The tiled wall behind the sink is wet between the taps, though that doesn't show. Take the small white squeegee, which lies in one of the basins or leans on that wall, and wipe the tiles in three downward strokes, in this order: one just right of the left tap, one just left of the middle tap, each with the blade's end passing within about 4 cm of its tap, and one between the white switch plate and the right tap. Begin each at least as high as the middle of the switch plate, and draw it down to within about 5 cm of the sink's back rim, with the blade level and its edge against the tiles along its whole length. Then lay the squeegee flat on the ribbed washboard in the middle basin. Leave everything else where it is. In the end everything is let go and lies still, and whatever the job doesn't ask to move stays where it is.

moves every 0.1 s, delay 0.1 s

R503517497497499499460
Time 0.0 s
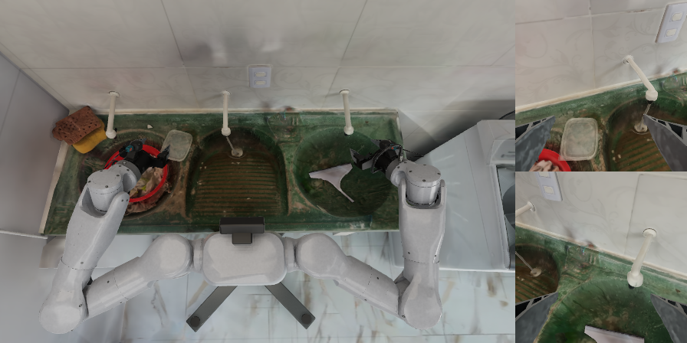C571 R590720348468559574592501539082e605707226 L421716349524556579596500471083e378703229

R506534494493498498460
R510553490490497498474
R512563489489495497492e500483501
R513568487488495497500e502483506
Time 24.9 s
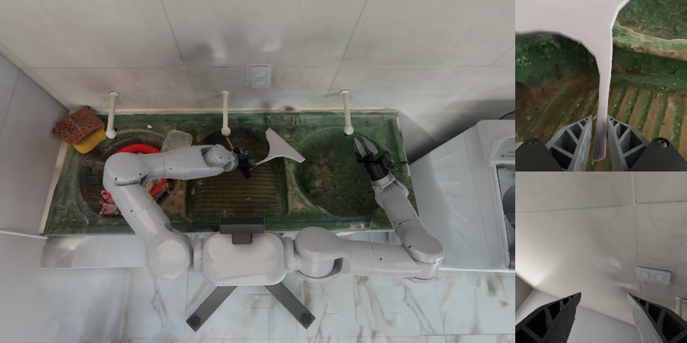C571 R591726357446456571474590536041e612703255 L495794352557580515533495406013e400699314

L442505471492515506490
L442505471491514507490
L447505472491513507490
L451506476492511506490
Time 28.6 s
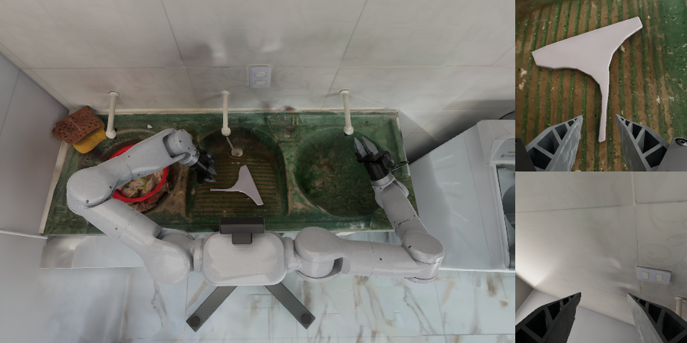C571 R591726357446456571474590536041e612703255 L459782337544588479500477403031e388687299

hold
hold
hold
hold
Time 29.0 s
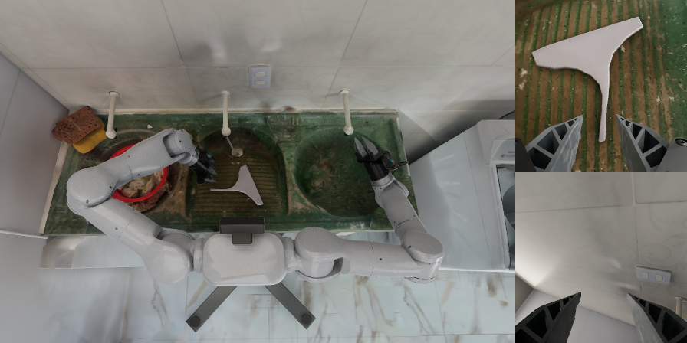C571 R591726357446456571474590536041e612703255 L459782337544588479500477403031e388687299

done
